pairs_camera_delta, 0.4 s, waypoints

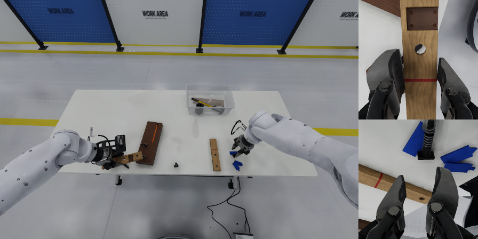R 295 166 791, -17 57 80, 53 74 -42, 34. L -272 188 703, 46 39 80, 27 79 -54, 39. Camera 808, -1 -56 -83

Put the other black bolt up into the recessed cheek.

R: position x=+26 y=-7 z=+5 rotation rx=-5.2 ry=+0.8 rz=+4.0 grip=+1 | L: position x=+0 y=+0 z=+0 rotation rx=+0.1 ry=+0.0 rz=+0.0 grip=-39
